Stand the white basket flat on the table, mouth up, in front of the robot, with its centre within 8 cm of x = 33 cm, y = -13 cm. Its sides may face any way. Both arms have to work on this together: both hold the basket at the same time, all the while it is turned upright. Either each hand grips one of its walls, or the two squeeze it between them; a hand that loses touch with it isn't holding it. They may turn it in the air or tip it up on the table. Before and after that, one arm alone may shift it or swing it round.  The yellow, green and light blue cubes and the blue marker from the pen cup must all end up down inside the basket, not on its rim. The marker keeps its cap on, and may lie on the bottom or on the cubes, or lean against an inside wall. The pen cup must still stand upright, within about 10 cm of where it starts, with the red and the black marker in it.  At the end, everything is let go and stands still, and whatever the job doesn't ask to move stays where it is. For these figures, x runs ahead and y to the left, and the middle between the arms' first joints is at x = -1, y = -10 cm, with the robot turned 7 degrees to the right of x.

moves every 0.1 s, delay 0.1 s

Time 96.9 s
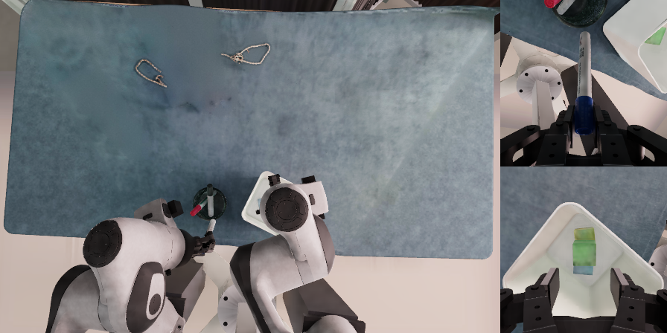C586 R519744245503600501524501403045e551622148 L477728220535593485587474542015e431639116

R518496494 L516490512498496500490
R519495495 L517490513499496499490
R522490494 L521488515499493499490e513492513
R533488491500500501500 L529486520498493500490e516487521
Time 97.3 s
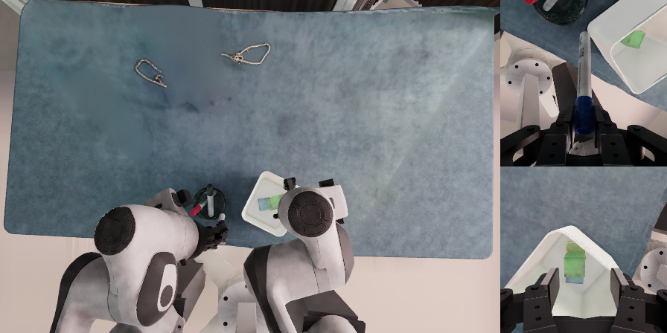C586 R528740243503600501524500403045e553623140 L485722225536592485583475550015e433634122

R534489491 L530488522497493501490
R531490491500499501500 L528489521497493500490
R531490492 L529490520498493500490
R533489492499500501500 L529492520498492500490
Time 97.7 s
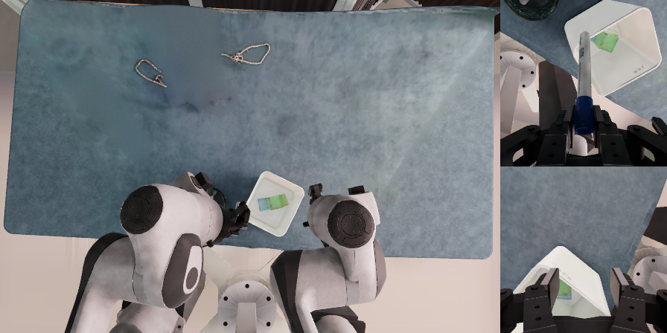C586 R541735239501600501525501403045e555624131 L497718233538592486577478559015e437629132

R531491492 L528494520498493500490
R519495495 L518497513498496500490
R513496496 L514497511499497500490
R510497497 L514497510499496500490
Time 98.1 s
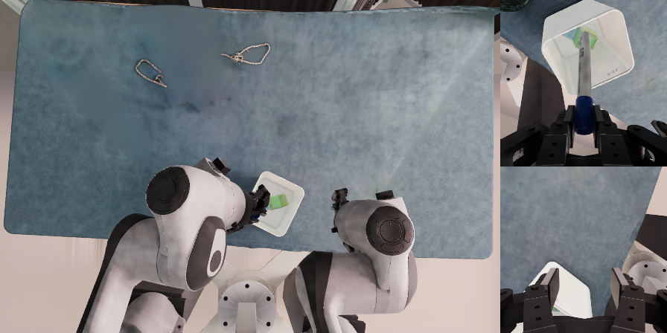C586 R551732237500600500524500403045e556626125 L506716240539591486572480566015e440626141

R513496497 L517497511499496500490
R511497497 L514499510499497500490
R505499498 L506499506
R502500499 L505498504
